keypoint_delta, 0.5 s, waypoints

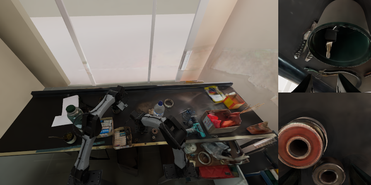R 16 889 380, 0 99 11, 100 0 -3, 54. L -223 796 599, -28 87 41, -53 22 -82, 29. Camera 907, 0 74 68, 100 0 0

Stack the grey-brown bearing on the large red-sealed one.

R501503498499501498508500498 L500500500498501496502499504
